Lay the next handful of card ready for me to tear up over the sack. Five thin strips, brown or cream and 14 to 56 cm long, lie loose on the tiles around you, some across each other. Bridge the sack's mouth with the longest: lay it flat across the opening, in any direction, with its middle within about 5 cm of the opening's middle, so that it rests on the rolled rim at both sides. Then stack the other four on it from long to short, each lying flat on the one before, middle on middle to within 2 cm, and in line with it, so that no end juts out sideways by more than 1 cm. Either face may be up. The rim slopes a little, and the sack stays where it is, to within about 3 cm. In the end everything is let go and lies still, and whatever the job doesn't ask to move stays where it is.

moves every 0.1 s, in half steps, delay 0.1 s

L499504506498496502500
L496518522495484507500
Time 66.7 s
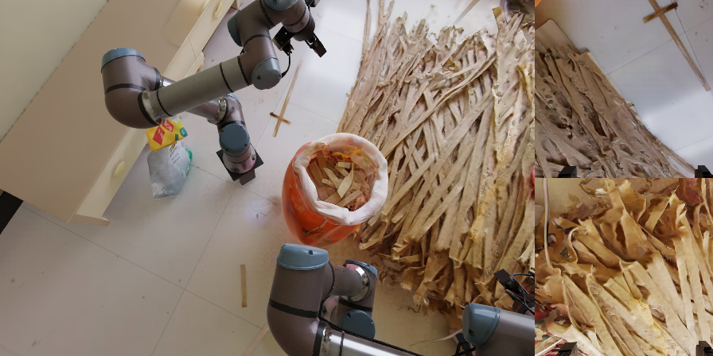C575 R661695226543587524446503584088 L538694417542586527445500583087

L491538547489466514500
L482562574484444521500
L468588604478420530500
L449610627475400536500
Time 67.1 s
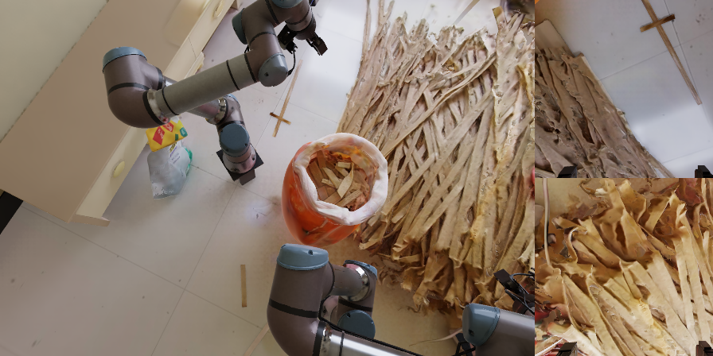C575 R661695226543587524446503584088 L538697421537589528438501578087

L427628645474384542500
L405642655475372546500
L385650655476366550500
L366652647480366551500
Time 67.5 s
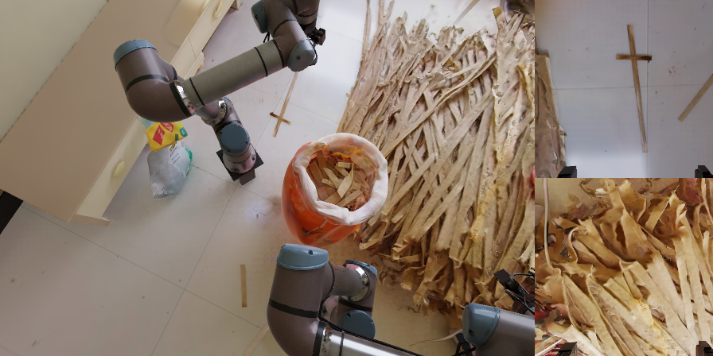C575 R661695226543587524446503584088 L530713439505596527408494539087

L356648635484370552500
L353640619486380550500
L359624597491394545500
L378602574492414539500
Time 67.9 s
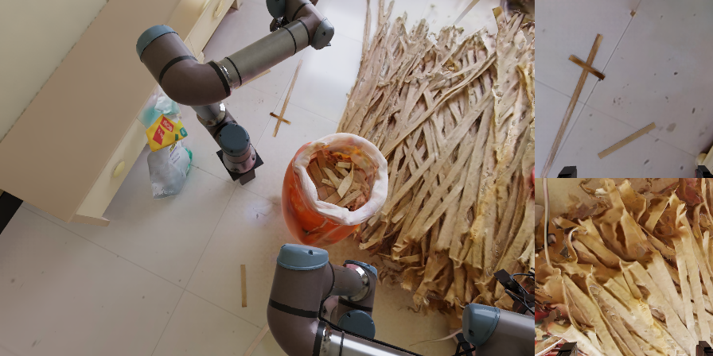C575 R661695226543587524446503584088 L514731455473595513404474488087

L404576553496438530500
L437548533498460520500
L464528520498478512500
L482514511499488506500
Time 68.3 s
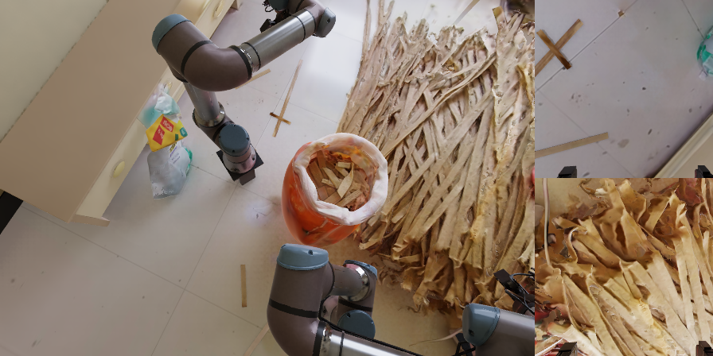C575 R661695226543587524446503584088 L501742463458591501416462462087

L491506504499494504500
L495502503
hold
hold
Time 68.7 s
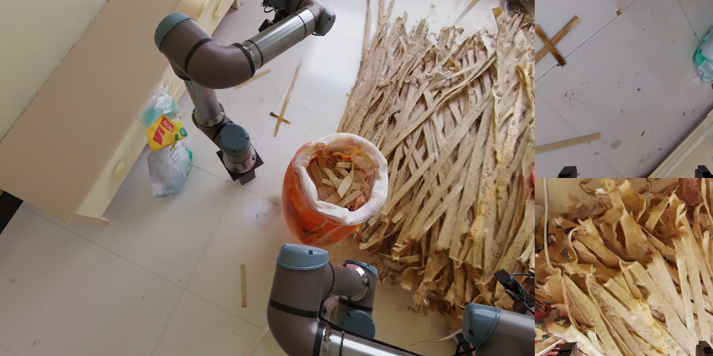C575 R661695226543587524446503584088 L500743463456590499418460459087

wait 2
L504504503
L509516506500498498500
L520536512503496496500
L535560519503494494500
L546590523505490493500
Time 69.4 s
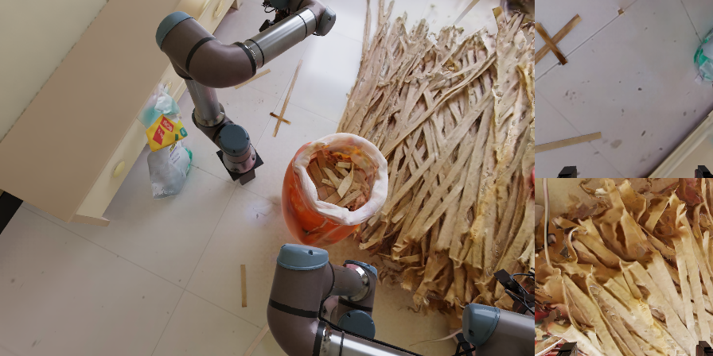C575 R661695226543587524446503584088 L501744464457590499418460458087

L560616526506488491500
L570642528508484489500
L578666529509482487500
L581686526509480485500
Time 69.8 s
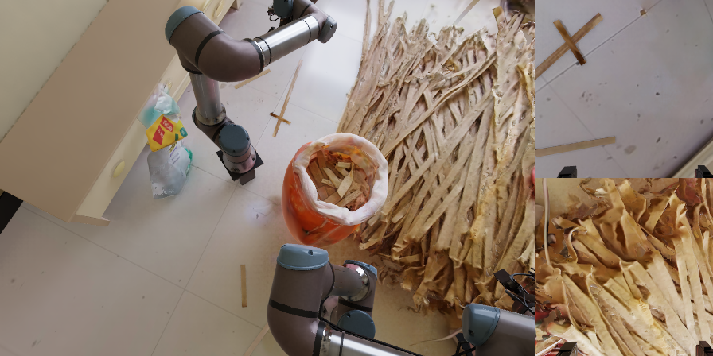C575 R661695226543587524446503584088 L507757468460592499419464453087

L581704522509478483500
L579718513510476481500
L575730504510474481500
L568738495508474479500
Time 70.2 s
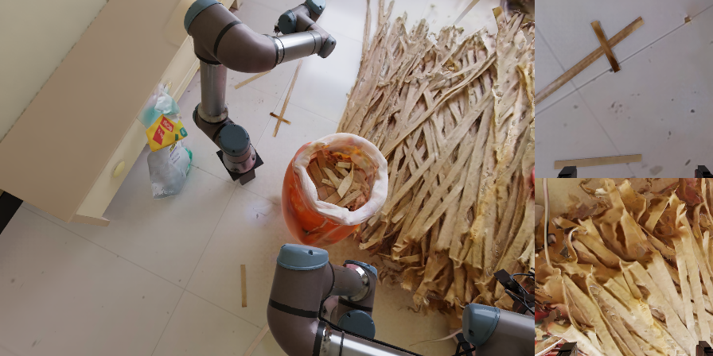C575 R661695226543587524446503584088 L517781471466594500422472444087

L558742483508472479500
L548740471508472479500
L537736458508472479500
L526728448506472479500
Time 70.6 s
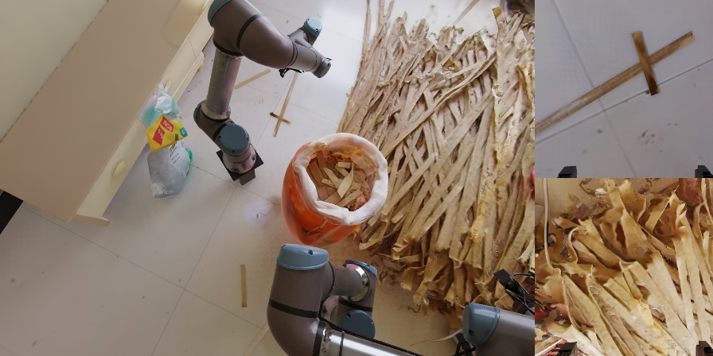C575 R661695226543587524446503584088 L525810470474597500427480435087

L516718438506472479500
L505704430504472478500
L494690424504472478500
L485672418504474480500
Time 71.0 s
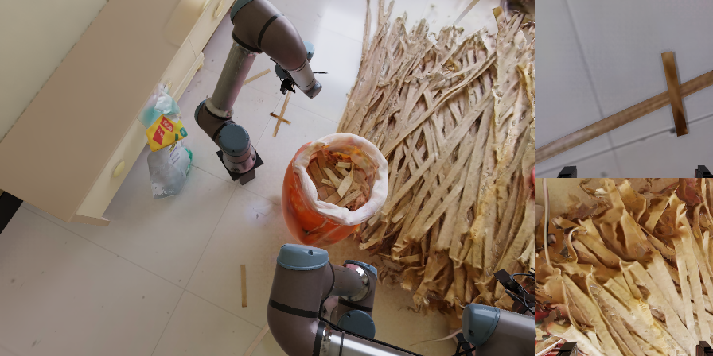C575 R661695226543587524446503584088 L527836464483598500434488426087

L480654415504474480500
L473634416501476482500
L471616417501478482500
L470598421501480484500
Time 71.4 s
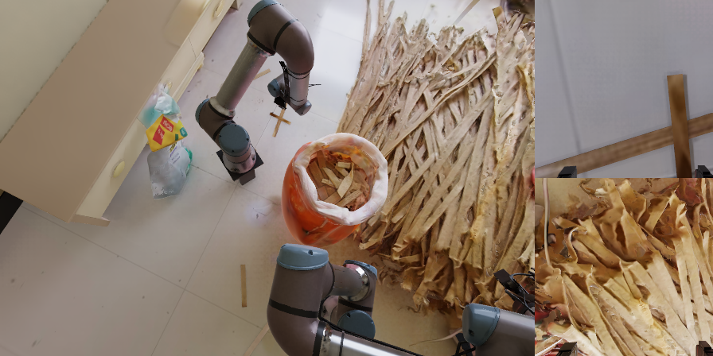C575 R661695226543587524446503584088 L525856454491600500442495419087

L469582427501482486500
L472566434500484488500
L474552442500486490500
L480538453500490492500
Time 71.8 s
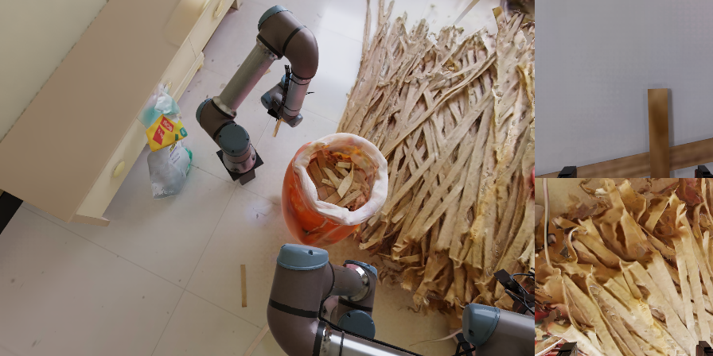C575 R661695226543587524446503584088 L522866446497600500448499414087

L484526466499492494500
L490516478499496496500
L494510487
L498504491
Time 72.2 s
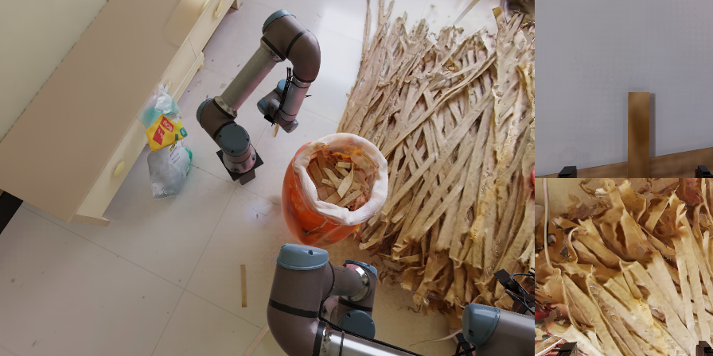C575 R661695226543587524446503584088 L520870441500600500451500413087

L499502494
L499500496
hold
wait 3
L500502498500500500473
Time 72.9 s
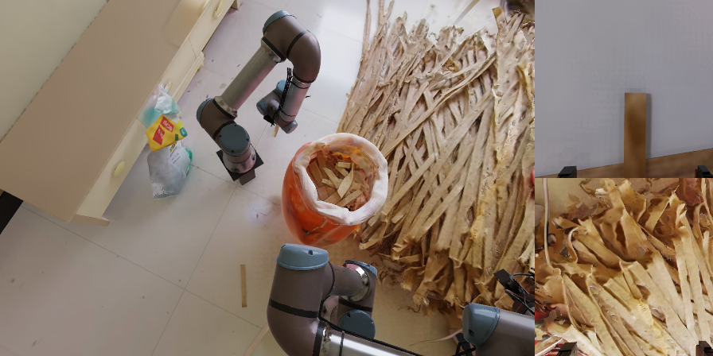C575 R661695226543587524446503584088 L519871441500600500452500412087

L502504498500500500473
L502506498500500500473
L502506498
L502506500500500500460
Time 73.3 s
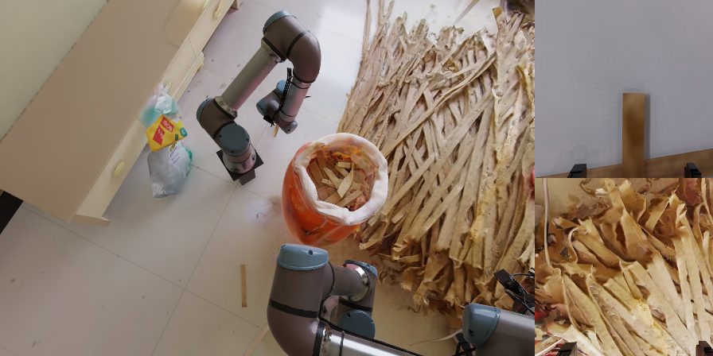C575 R661695226543587524446503584088 L519871440500600500452500412067

L504506501500500500473
L504508501500500500473
L504506501500500500473
L502506502500500500486
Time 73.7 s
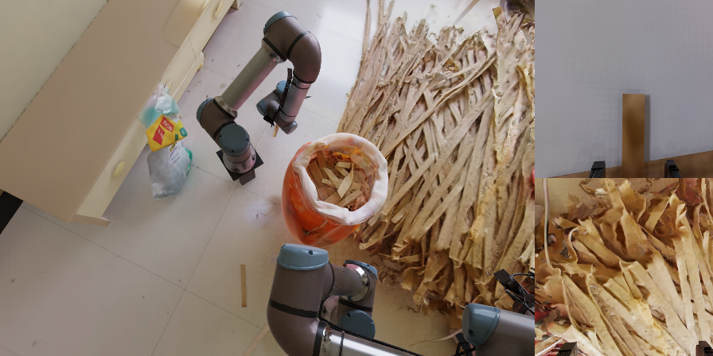C575 R661695226543587524446503584088 L519872440500600500452500412040

L502504502
L500504502
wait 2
L500502502
L500502502
L499502504
L500502502
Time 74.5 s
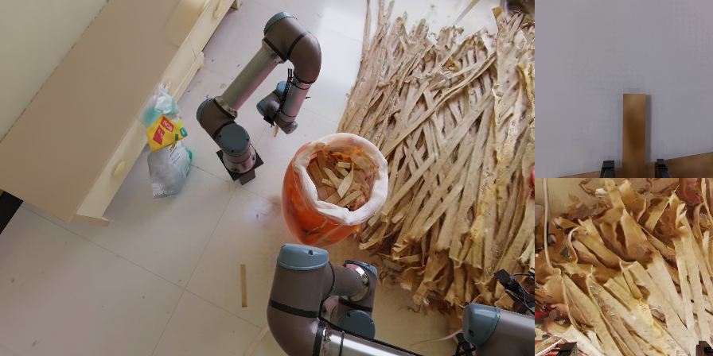C575 R661695226543587524446503584088 L519873441500600500452500412033

L498502502
hold
L498502502
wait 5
L498500500
hold
hold
hold
hold
L498502500
L498502502
hold
hold
hold
hold
L498496502
L496492501
L496494501
L498494502
L502498502
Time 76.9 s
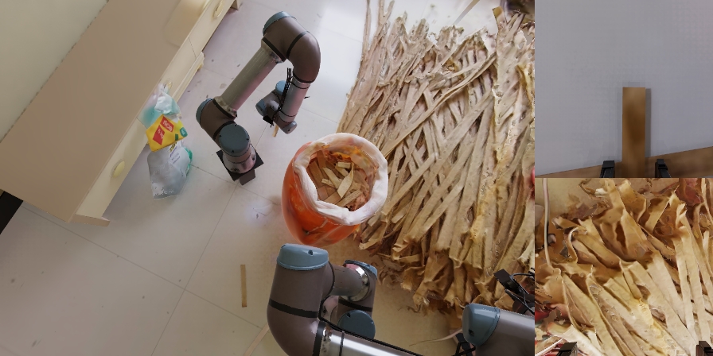C575 R661695226543587524446503584088 L518873441500600500452500412033

hold
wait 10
L498500500500500500493
L498500500500500500493
L498500500500500500485
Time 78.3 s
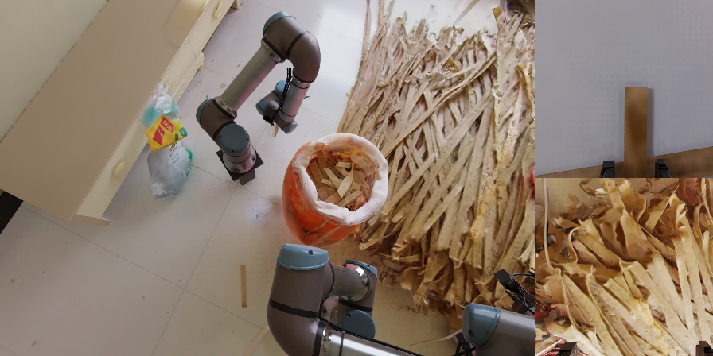C575 R661695226543587524446503584088 L518873441500600500452500412033

L500500500500500500485
L500500500500500500484
L500500500500500500486
L500500500500500500479
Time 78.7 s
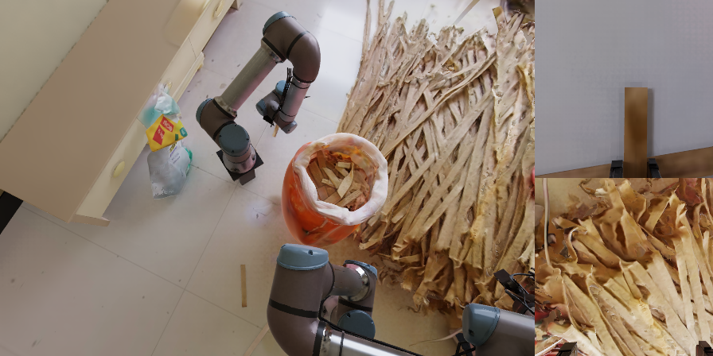C575 R661695226543587524446503584088 L518873441500600500452500412019

L498500500500500500481
L498500500500500500483
L498500500500500500483
L500500500500500500483
hold
L500484500
L500466500
L500448500
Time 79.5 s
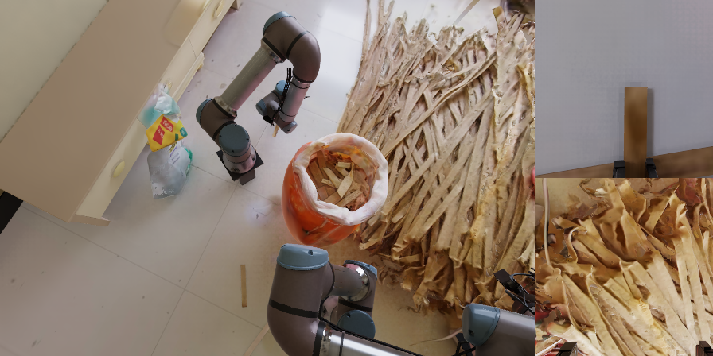C575 R661695226543587524446503584088 L518872441500600500452500412017

L500434500
L500446500
L500462500
L500478500
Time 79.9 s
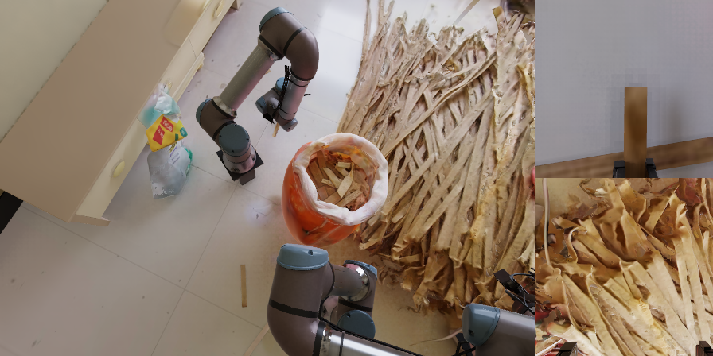C575 R661695226543587524446503584088 L518866441500600500452500412016

L500488500
L500494500
hold
hold
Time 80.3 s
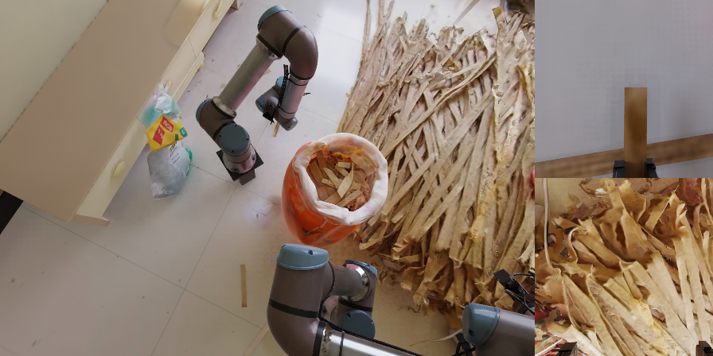C575 R661695226543587524446503584088 L518864441500600500452500412016

hold
L504500501500502500490
L510502502500512500490
L522506504500526500490
L535512507500542500490
L547518509500558500490
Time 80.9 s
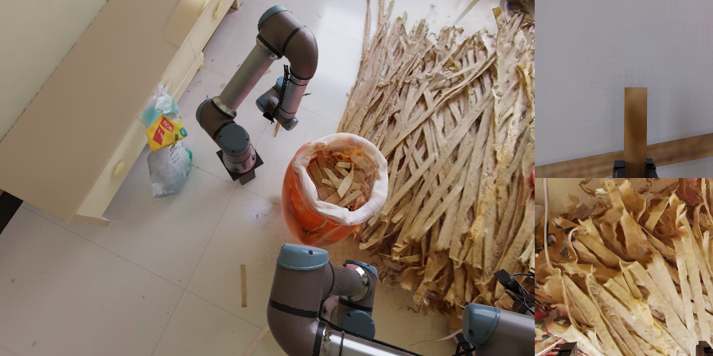C575 R661695226543587524446503584088 L519864441500600500448500415016

L560522507500574500490
L568526507500586500490
L574528506500594500490
L578530505500598500490
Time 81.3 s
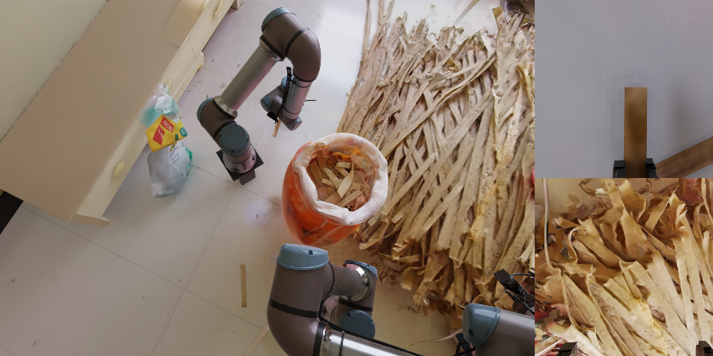C575 R661695226543587524446503584088 L526866443500600500426500433016

L581530503500600500490
L579528503500598500490
L573526500500592500490
L565524500500582502490
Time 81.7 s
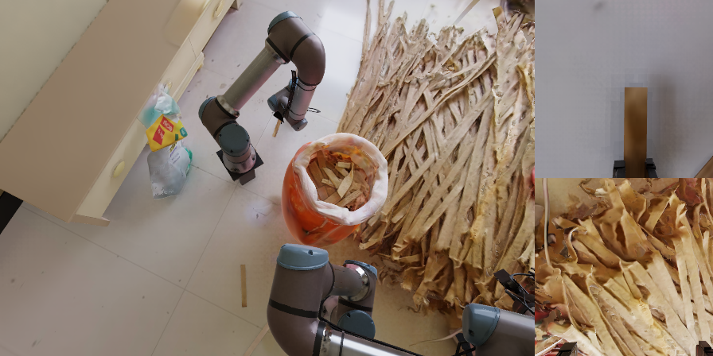C575 R661695226543587524446503584088 L534869443500600500407500463016

L555520498500568502490
L541516498500550502490
L527512499500532500490
L515508499500518500490
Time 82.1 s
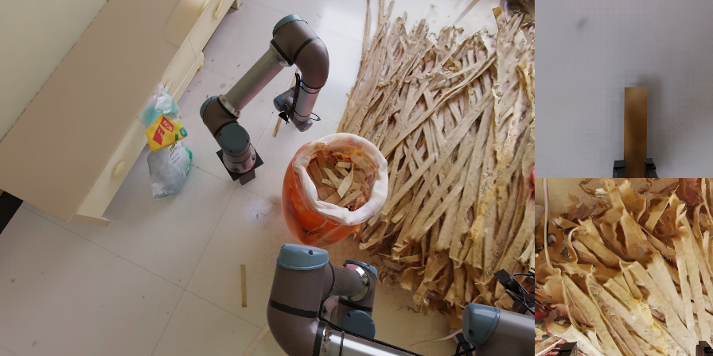C575 R661695226543587524446503584088 L543871443500600500400500497016

L506506499500510500490
L502504498
L500504498
L500504498
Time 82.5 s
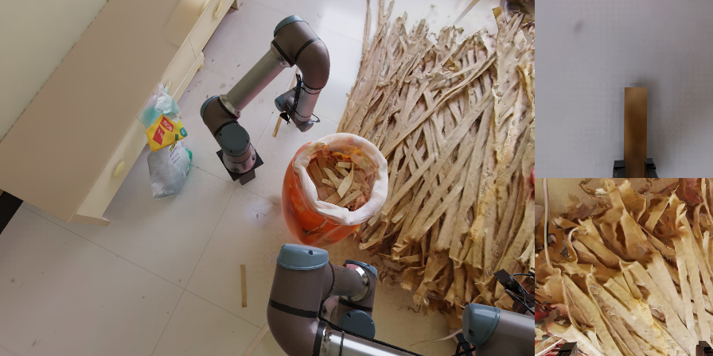C575 R661695226543587524446503584088 L544872443500600500400500503016

L500504498
hold
L500504500
L500504500
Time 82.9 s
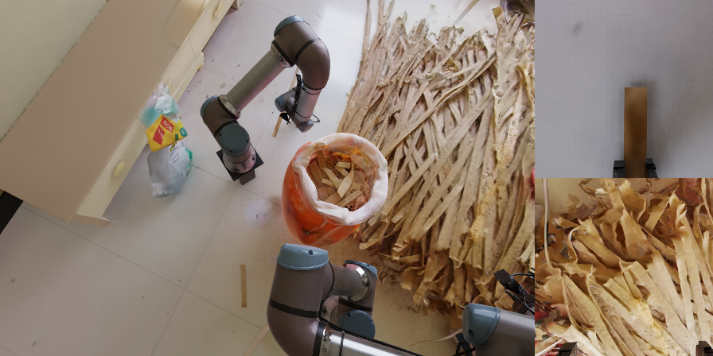C575 R661695226543587524446503584088 L544872443500600500400500504016

L500504500
hold
L500504500500500500529
L500502500500500500529
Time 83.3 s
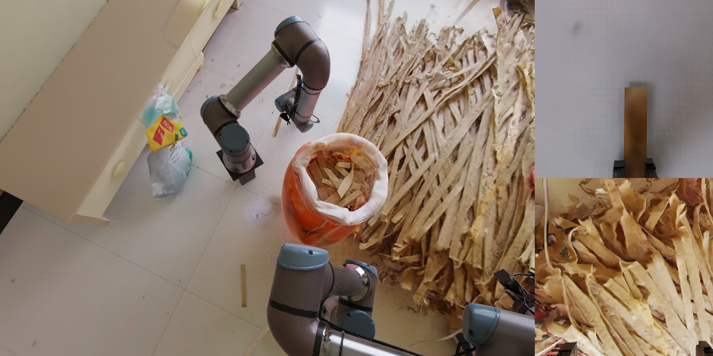C575 R661695226543587524446503584088 L544873443500600500400500504016

L500500502500498500529
L500500502500498500529
L500472502500498500523
L498444502500500500506
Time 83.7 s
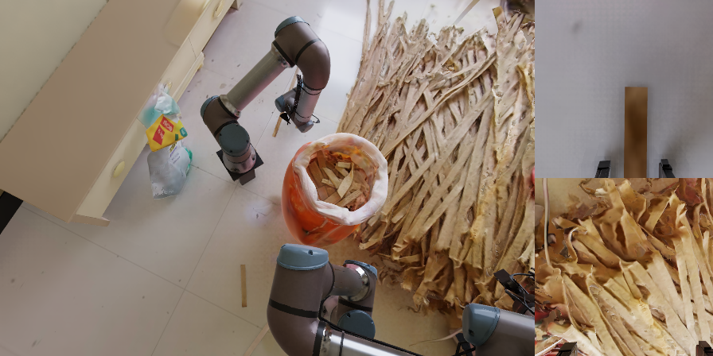C575 R661695226543587524446503584088 L544873443500600500400500504042

L500444502
L500452502
L500470502
L500482502
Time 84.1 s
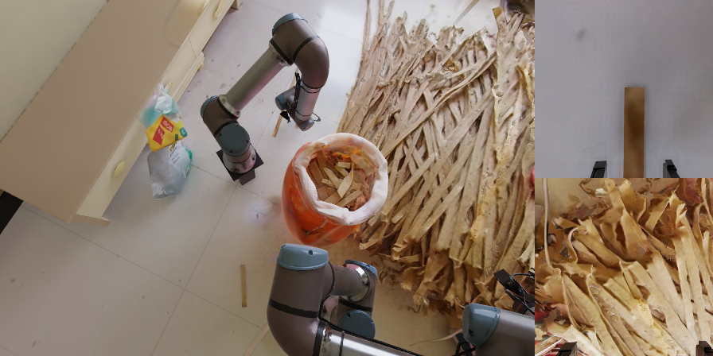C575 R661695226543587524446503584088 L544868443500600500400500504045

L500490502
L500492502
L500494502
hold
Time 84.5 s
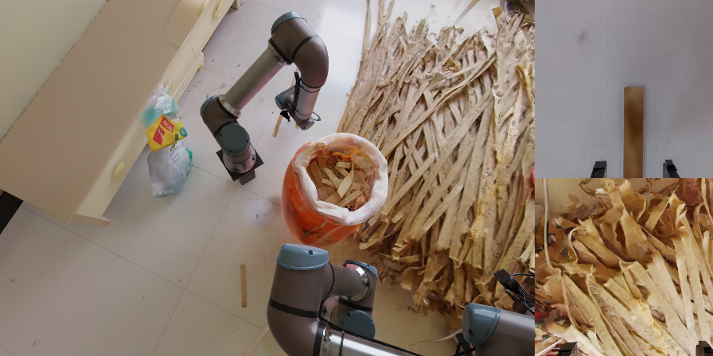C575 R661695226543587524446503584088 L544866443500600500400500504045

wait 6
L498504510
L495508536500508500500
L488516573500516500500
L476524616500528500500
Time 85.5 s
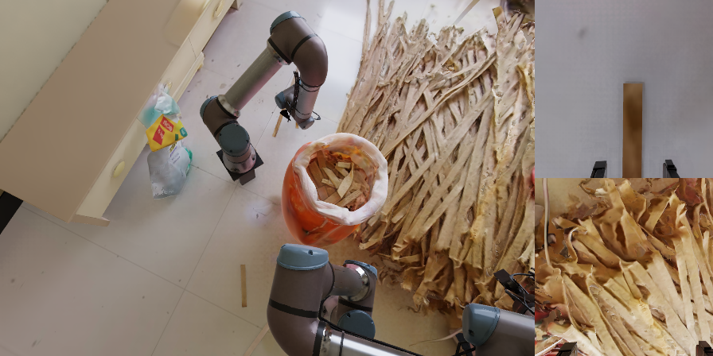C575 R661695226543587524446503584088 L544866445500600500400500505045

L459530649500536500500
L445532671500540500500
L434530675500542500500
L430526662500538502500
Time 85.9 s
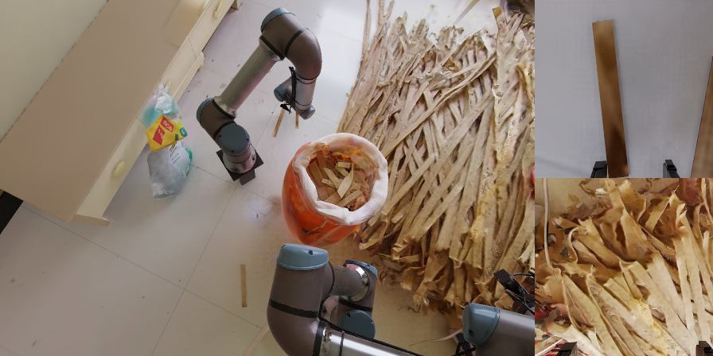C575 R661695226543587524446503584088 L540869461500600500402500518045

L439522627500530502500
L455516585498520502500
L472510550498512500500
L485508524498506500500
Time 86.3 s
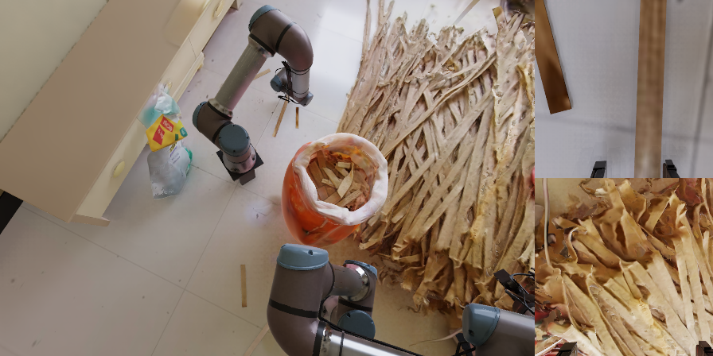C575 R661695226543587524446503584088 L533871477500600500405500531045

L492506511
L497506504
L498504500
L500504498
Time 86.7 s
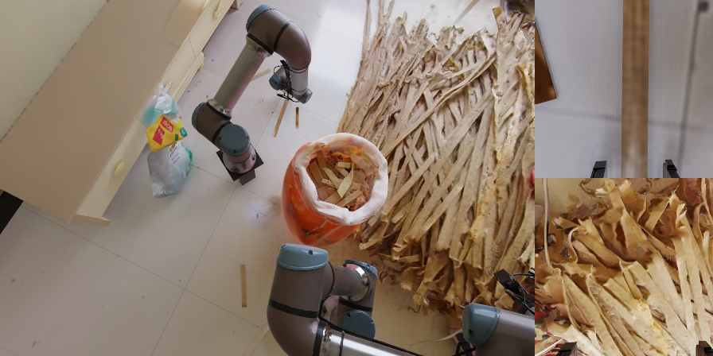C575 R661695226543587524446503584088 L532871480500600500405500532045

L500504498
L500504498
L500504498
L500504498
L498504498
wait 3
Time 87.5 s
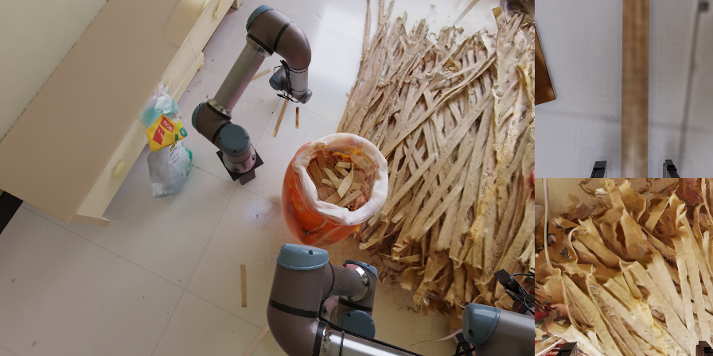C575 R661695226543587524446503584088 L532872480500600499405500532045

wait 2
L500500500
L500502498
L498504498
L499506496
L499508496500500500492
L499508496500500500492
L499508496500500500492
L500506498
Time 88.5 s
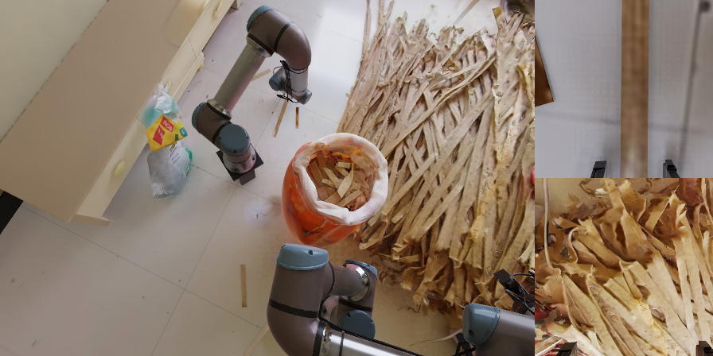C575 R661695226543587524446503584088 L531873479500600500405500532042

L500506498
L500504498
L500504498
hold
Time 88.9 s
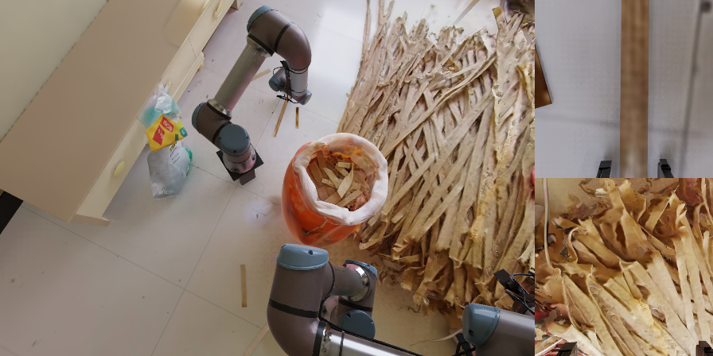C575 R661695226543587524446503584088 L531873479500600499405500532037

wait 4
L500500498
L499502496
L499502496
L499502496
hold
hold
hold
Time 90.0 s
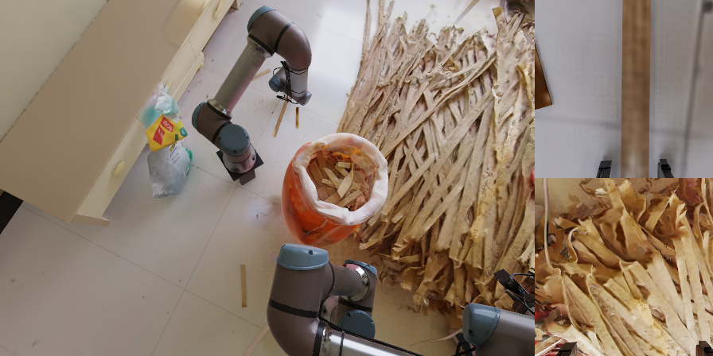C575 R661695226543587524446503584088 L531874479501600500405501532037

L498496498
L499492496
L499494496
L499494496
L500496500
L502498502
hold
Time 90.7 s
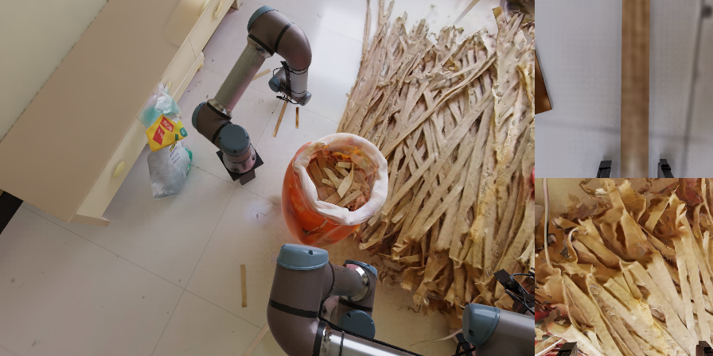C575 R661695226543587524446503584088 L531874478500600499405500532037

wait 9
L498496500
L498494498
L498494498
L498498498
hold
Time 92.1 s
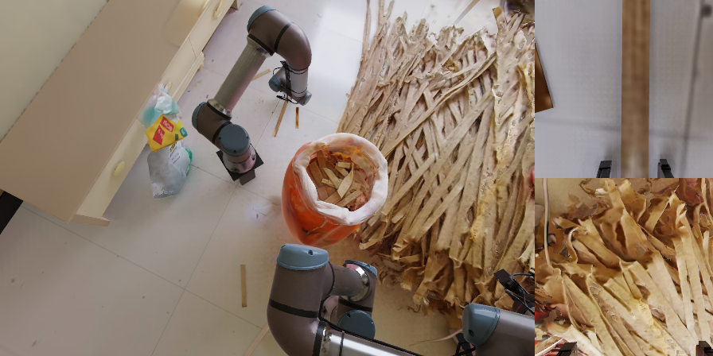C575 R661695226543587524446503584088 L531873478500600499405500533037

L500504498
hold
hold
hold
L498504498
L498504498
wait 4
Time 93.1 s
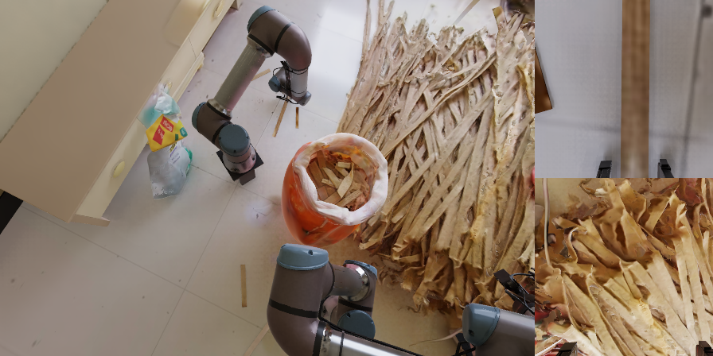C575 R661695226543587524446503584088 L531873478500600500405500532037

hold
L500498500500500500493
L500498500500500500493
L500498500500500500485
L500498500500500500485
L500498500500500500484
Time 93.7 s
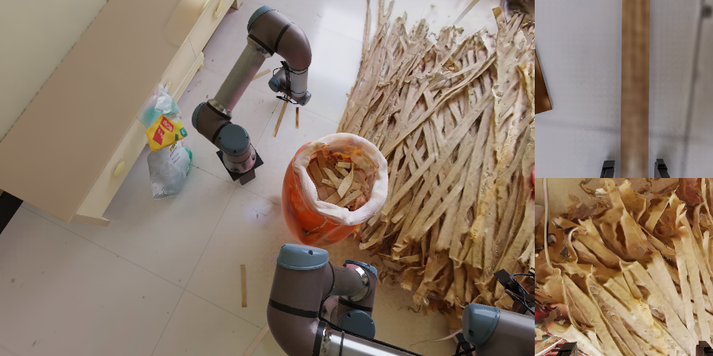C575 R661695226543587524446503584088 L531873478500600499405500532031

L500498500500500500486
L500494500500498502475
L502494500502498502477
L502494502502498500479
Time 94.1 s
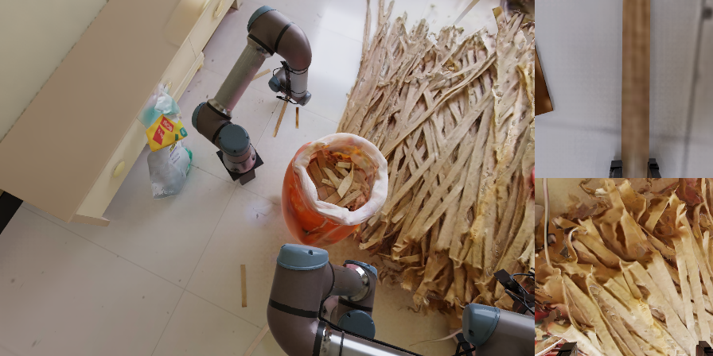C575 R661695226543587524446503584088 L531873478500600499405500532021

L502494502502500500479
L502496502500500500479
L502496502
L502496502
L502496502
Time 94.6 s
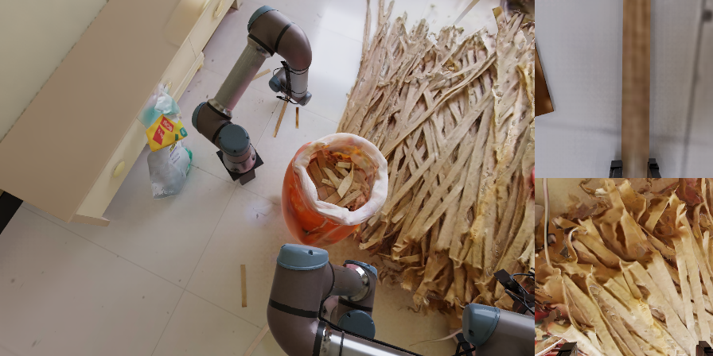C575 R661695226543587524446503584088 L531873477500600499405500532021

L503496505
L503496505
L501498504
hold
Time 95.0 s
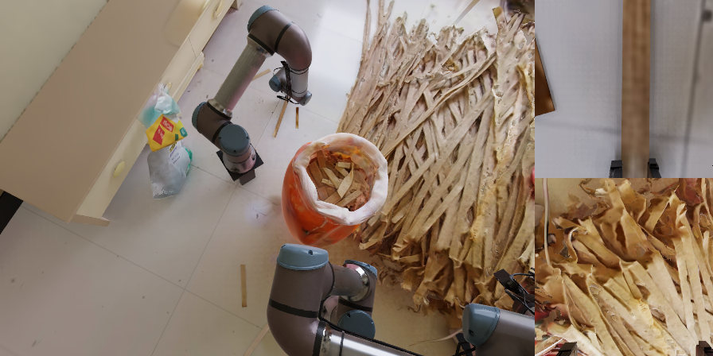C575 R661695226543587524446503584088 L531873477500600499405500532021

L502482500
L502464498
L507430487
L511400476
L518370457502504500490
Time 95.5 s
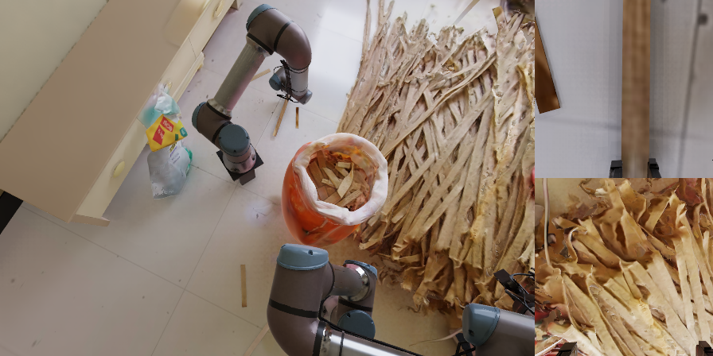C575 R661695226543587524446503584088 L531869477500600499405500532021

L525350442502506500490
L529340424500512500490
L522376437500510500490
L524376429500512500490
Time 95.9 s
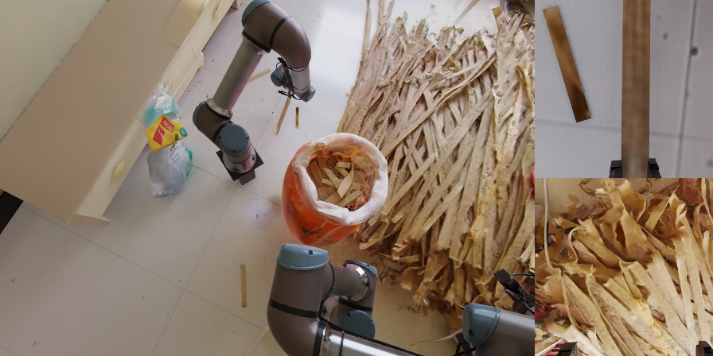C575 R661695226543587524446503584088 L534852471500600500406500534021

L527374422500514500490
L531362410500516500490
L534352399500518500490
L526386419500514500490
